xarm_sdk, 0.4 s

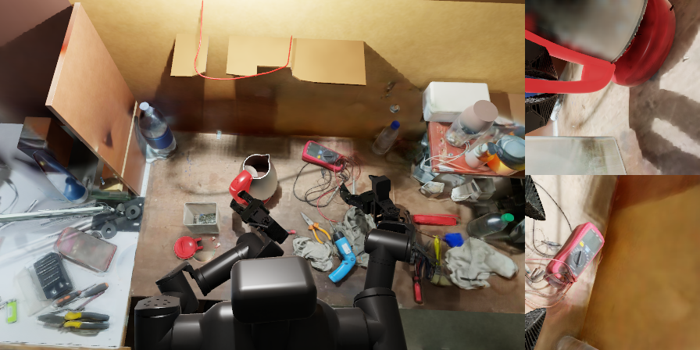R 486 -333 182, 79 22 -57, 26 -96 -1, 95. L 446 87 129, 61 48 -63, -71 68 -16, 16. Camera 39 19 1462, 34 -2 -94, -4 -100 1
right.set_servo_cartesian([486.4, -332.7, 181.6, -178.9, -55.2, 14.3])
right.set_gripper_position(850)
left.set_servo_cartesian([446.3, 87.5, 128.6, -165.7, 49.5, -123.0])
left.set_gripper_position(145)

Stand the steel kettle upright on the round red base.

left.set_servo_cartesian([453.6, 87.3, 122.6, -164.4, 50.8, -121.4])
left.set_gripper_position(0)
